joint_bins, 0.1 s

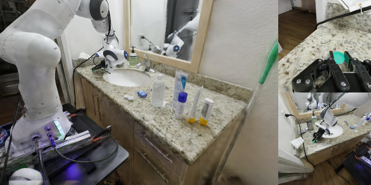R joints 13 47 16 -98 69 122 41, 501 480 15, -31 85 -43, 94 34 1, 30. Camera -94 -581 380, 66 60 -45, 68 -73 2

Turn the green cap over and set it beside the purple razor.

127 125 128 126 128 127 130 0
